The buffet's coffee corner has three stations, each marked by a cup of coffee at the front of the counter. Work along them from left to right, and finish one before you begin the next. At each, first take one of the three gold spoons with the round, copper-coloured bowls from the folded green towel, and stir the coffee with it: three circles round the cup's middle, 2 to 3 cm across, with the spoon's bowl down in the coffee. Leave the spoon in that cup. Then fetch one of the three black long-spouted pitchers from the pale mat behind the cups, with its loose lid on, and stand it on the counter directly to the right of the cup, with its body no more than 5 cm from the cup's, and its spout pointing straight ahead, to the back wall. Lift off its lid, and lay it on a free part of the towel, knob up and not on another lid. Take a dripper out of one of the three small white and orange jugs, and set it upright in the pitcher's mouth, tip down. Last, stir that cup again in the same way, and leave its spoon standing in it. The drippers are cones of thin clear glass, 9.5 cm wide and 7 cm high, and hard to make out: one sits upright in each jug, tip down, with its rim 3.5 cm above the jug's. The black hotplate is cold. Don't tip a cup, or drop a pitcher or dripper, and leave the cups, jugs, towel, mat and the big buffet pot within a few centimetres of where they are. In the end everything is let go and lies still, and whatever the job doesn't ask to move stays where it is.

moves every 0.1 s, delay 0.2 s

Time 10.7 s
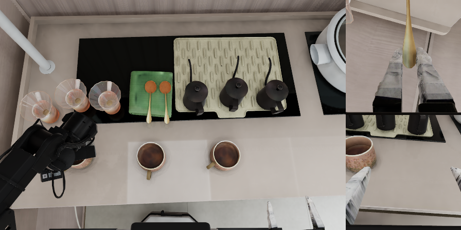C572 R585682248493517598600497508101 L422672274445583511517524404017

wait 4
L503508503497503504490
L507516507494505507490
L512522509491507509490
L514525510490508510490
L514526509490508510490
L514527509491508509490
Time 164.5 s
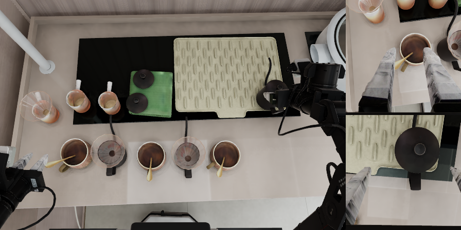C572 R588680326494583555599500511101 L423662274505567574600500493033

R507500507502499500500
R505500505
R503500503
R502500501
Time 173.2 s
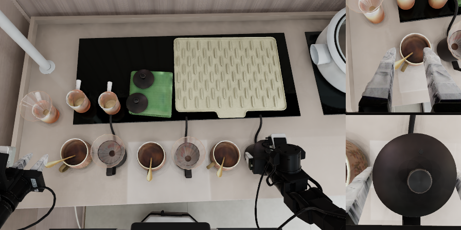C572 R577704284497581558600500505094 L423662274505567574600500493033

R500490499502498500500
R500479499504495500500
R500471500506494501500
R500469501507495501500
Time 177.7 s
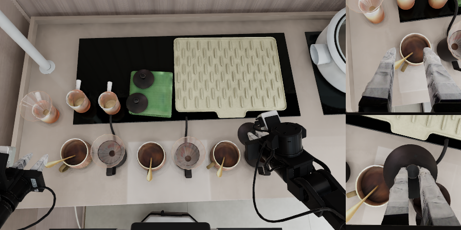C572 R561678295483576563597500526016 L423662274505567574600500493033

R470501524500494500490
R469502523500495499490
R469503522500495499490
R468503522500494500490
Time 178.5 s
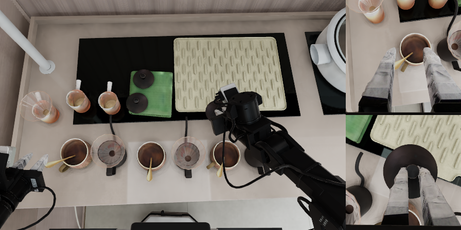C572 R538679312475576560592500539016 L423662274505567574600500493033

R467507518500494500490
R467509517500494500490
R465510515500493500490
R465512513499493500490
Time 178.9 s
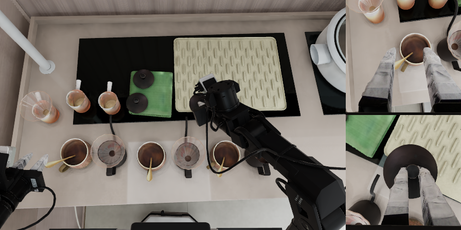C572 R526681319471576559589499545016 L423662274505567574600500493033

R465513512500494500490
R466515511500494500490
R466516510500494499490
R468519509500494500490
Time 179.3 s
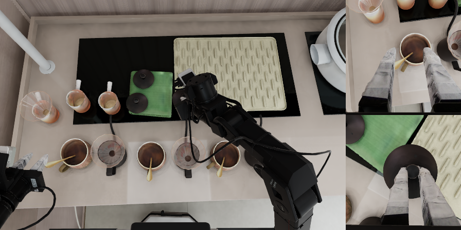C572 R513685324466576556585500552016 L423662274505567574600500493033

R470519508500494500490
R480514505500496500490
R487514504500497500490
R491517503
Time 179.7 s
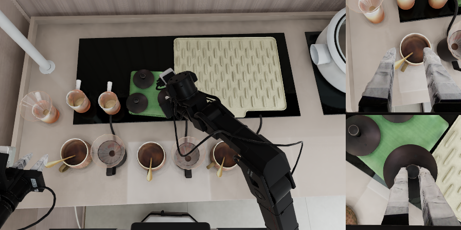C572 R502691326463576553581499558016 L423662274505567574600500493033

R492515503500497500490
R494515501
R496512500
R498510500
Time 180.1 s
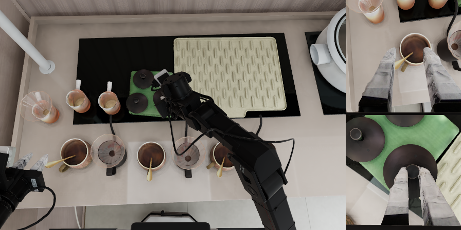C572 R499695328461576552580499561016 L423662274505567574600500493033

R498509500
R499511499
R499512499
R499512499
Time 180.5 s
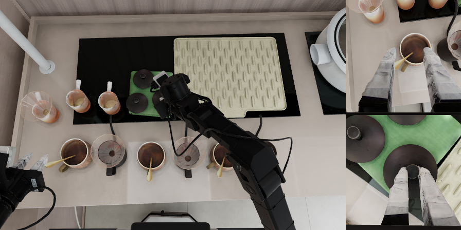C572 R498698328461576552579499561016 L423662274505567574600500493033

R499509500
R500507500
R500504500
R500503500
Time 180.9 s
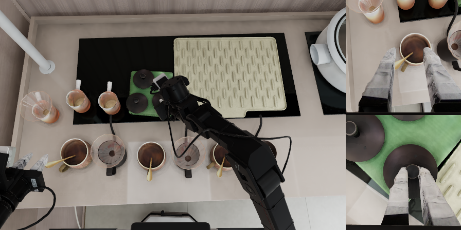C572 R498701328461576552579499561016 L423662274505567574600500493033

R500502500
R500502500
R500502500
R500502500
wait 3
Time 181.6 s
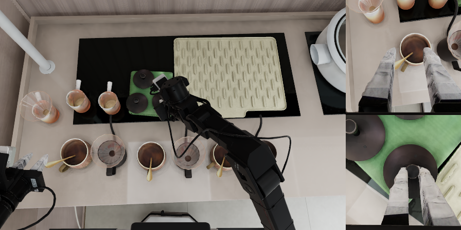C572 R498702328461576552579499561016 L423662274505567574600500493033

hold
R500500500500500500520 L492505508502494497500
R500500500500500500520 L485510515505488493500
R504486496500500500516 L479515519505485492500
R508473492500501500500 L477518519504485492500
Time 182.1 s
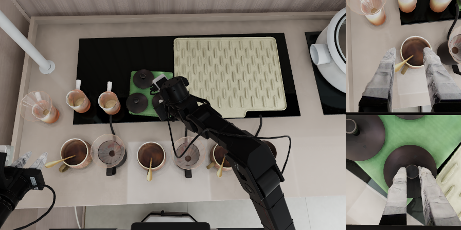C572 R498702328461576552579499561025 L422663276504564577600497497033

R517470488501504501500 L477518520504484492500
R524471487503507502500 L477519520504484491500
R530482483502507500500 L477520520504484492500
R532490481501507499500 L476520520504484492500
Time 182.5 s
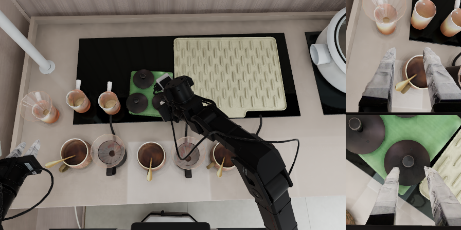C572 R502695325461576553580500559034 L414667284495557582597485517033

R533491482500508500500 L478521520504484492500
R534490483501508500500 L478521520504484492500
R534490484501508500500 L479522521503485491500
R534491483501508500500 L478523521503485491500
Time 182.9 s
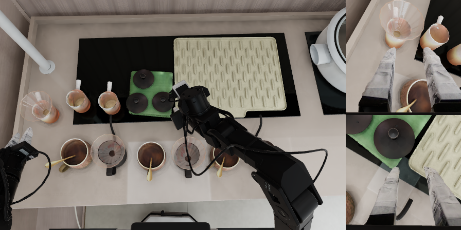C572 R513690318466575557585499552034 L406671292482550585589471536033

R534491483501508500500 L477523520503485491500
R534491483501508501500 L478524520503485491500
R534492483502508501500 L481522517502487493500
R535492483502508500500 L485520515501490494500
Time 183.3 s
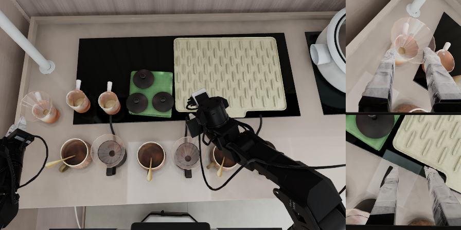C572 R525687311472574561590498544034 L398676299470545584575457549033

R534493482501508500500 L492515508499494497500
R534492483501508500500 L496510503
R534492483501508500500 L499504501
R534491484502509501500
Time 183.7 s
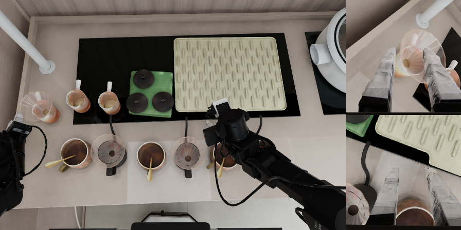C572 R538685305477573564594498535034 L393681303463545581566451557033

R534492483502509501500
R534492483501508500500
R534492483501508500500
R534492483502508500500
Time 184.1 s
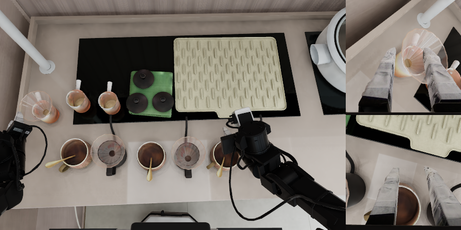C572 R550682299483572568597498525034 L392682304463546581566452557033

R534492482502508500500
R534493482501509500500
R534492482501509501500
R534492482501508501500
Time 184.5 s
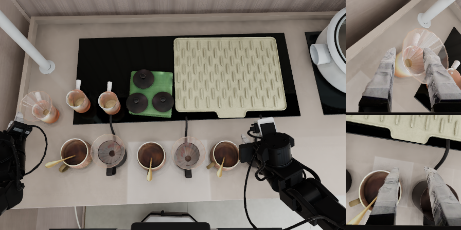C572 R562679293490570570599498516034 L392682304463546581566452558033

R534492482502508501500
R534493482502508500500
R534493482501508500500
R533492482501508500500
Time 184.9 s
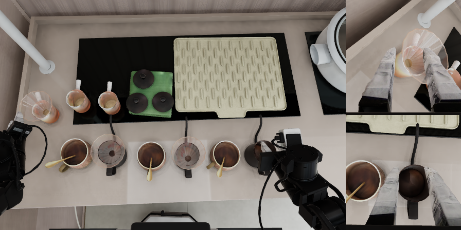C572 R575676286497569572600499506034 L392682304463546581566452558033

R534492482501509500500
R533492482502509500500
R534493482502509500500
R532493483501508500500
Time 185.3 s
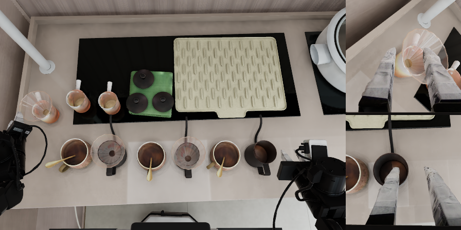C572 R587674280503568573600499497034 L392682304463546581566452558033

R523495488501507500500
R519496490501506500500
R516495491501504500500
R518495491501506500500
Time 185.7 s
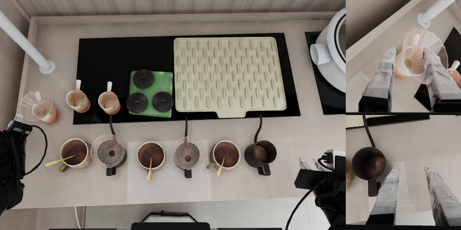C572 R597672275508568573599500489034 L392682304463546581566452558033

R515495493501505500500
R510497494501503500500
R508497495500503499500
R507497495
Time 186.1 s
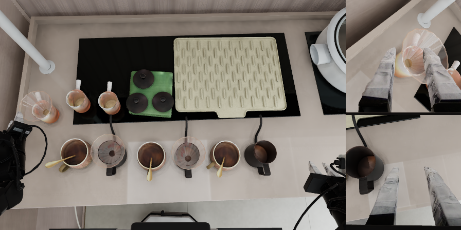C572 R602671272511567573599500485034 L392682304463546581566452558033

R507496496501502500500
R508497496
R508497496500503500500
R507498496500503500500
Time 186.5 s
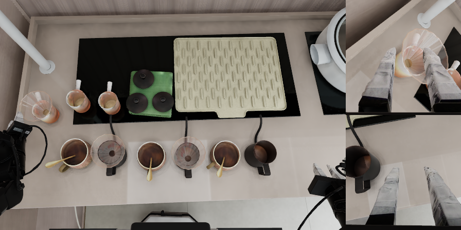C572 R605670270512567573599500483034 L392682304463546581566452558033

R503498498
R502499499
hold
hold
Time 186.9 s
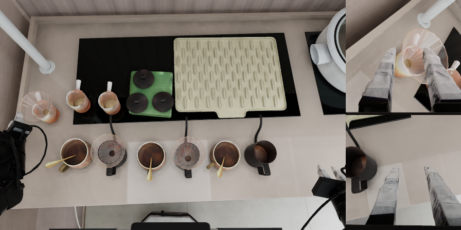C572 R607670270514566573598500481034 L392682304463546581566452558033

L502510504
L504520507
L504529510
L503533512497501499500
L499527513
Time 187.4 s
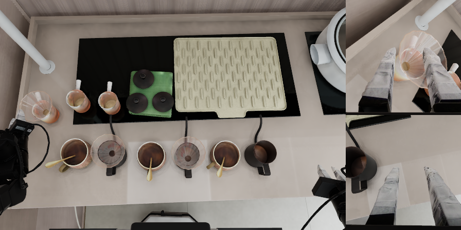C572 R607670269514566573598500481034 L393684306462543582566450556033

L496523513497500499500
L496516510
L496510508
L497505505499500500466
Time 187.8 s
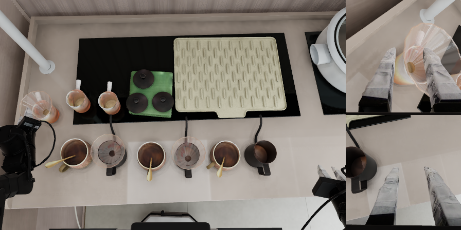C572 R607670269514566573598500481034 L393692310463545581566451557033

L498502502500500500466
L498501500500500500479
L499501499500500500493
L499501500500500500493
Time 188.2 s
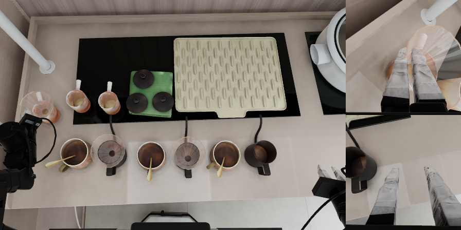C572 R607670269514566573598500481034 L392694312463545581566451557007

L499501500500500500493
L499490499
L499480499
L499466499
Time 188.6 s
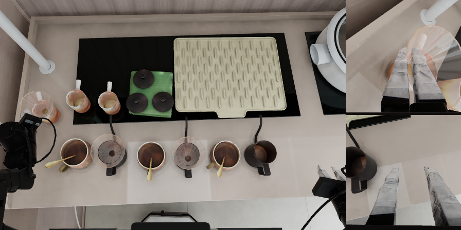C572 R607670269514566573598500481034 L392694312463545581566451557007

L500452501503500501493
L500458503505501501493
L500472503506501501493
L500488500503500501493
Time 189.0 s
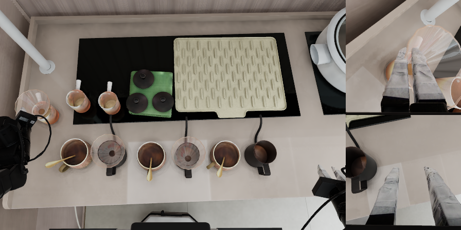C572 R607670269514566573598500481034 L392686312463549579565453560007

L500495500
L501495500
L501494501
L500495501
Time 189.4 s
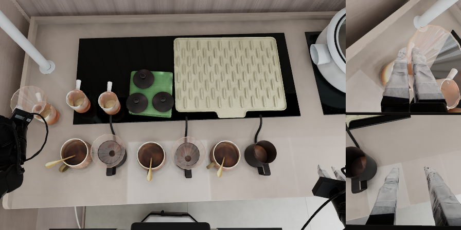C572 R607670269514566573598500481034 L392683312464547580565452558007

L500497500
hold
hold
hold
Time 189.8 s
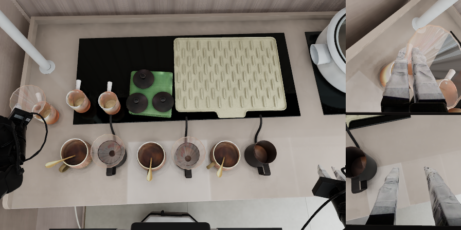C572 R607670269514566573598500481034 L392682312464546581566451558007

hold
L512496500500503500493
L525493501500505500493
L537492501500508500493
L541491502501509500493
L542493501501509499493
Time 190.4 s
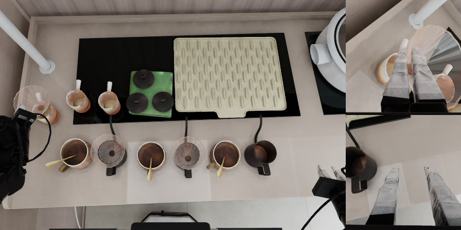C572 R607670269514566573598500481034 L397681312466547582568452556007

L543494501500509499493
L543495501500509499493
L543495501500509499493
L543496501500509499493
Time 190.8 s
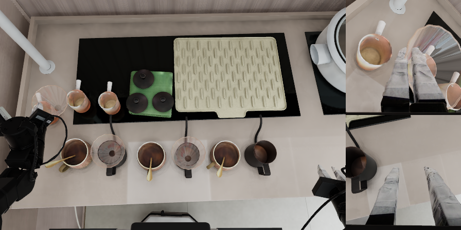C572 R607670269514566573598500481034 L411678312474547585573453549007

L543497501500510499493
L543497501500510499493
L543497501499509499493
L543498501499509499493
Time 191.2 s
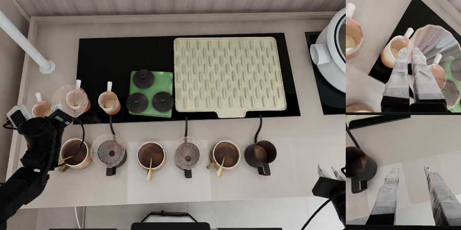C572 R607670269514566573598500481034 L425677313483546587578452540007

L543499501499509500493
L543501500499509500493
L544501500499509499493
L543502500498509499493
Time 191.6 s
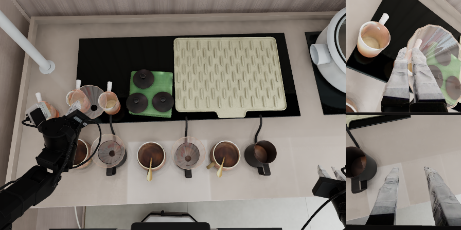C572 R607670269514566573598500481034 L439675313492546588582452532007

L543502500498509500493
L543502500498509500493
L543502500499509500493
L542503499499508500493
